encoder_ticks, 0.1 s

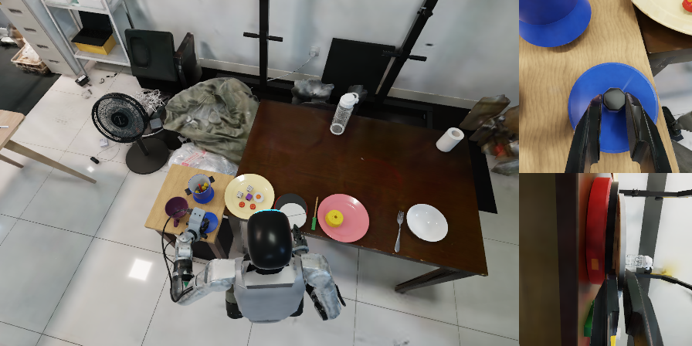R joints 20 -18 26 -5 -78 18 -28, 216 -137 36, 99 7 -10, 10 1 100, 5. L joints 3 43 8 -3 -23 24 -35, 268 242 33, 71 -37 -60, -46 -89 1, 20. Camera -149 32 1163, 49 -3 -87, -6 -100 0
2270,1842,2343,1989,1162,2256,1724,5,2077,2540,2143,2013,1781,2317,1654,20

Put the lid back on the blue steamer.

2270,1842,2343,1989,1162,2256,1724,0,2070,2543,2136,2019,1781,2321,1650,0
